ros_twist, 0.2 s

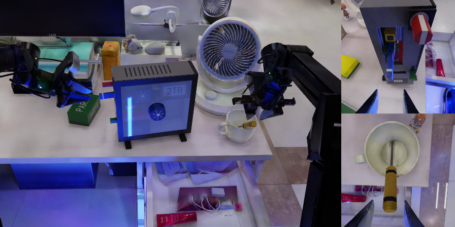R 451 -246 141, 29 9 -95, 17 -98 -4, 34. L 440 227 172, 30 -84 -46, -94 -33 -2, 28. Camera -246 -40 699, 77 4 -64, 9 -99 5

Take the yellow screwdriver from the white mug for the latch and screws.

right_twist: {linear: {x: 0.002, y: -0.001, z: -0.001}, angular: {x: 0.00, y: 0.00, z: 0.00}}
right_gripper: {position: 0.034}
left_twist: {linear: {x: 0.000, y: 0.000, z: 0.000}, angular: {x: 0.00, y: 0.00, z: 0.00}}
left_gripper: {position: 0.028}
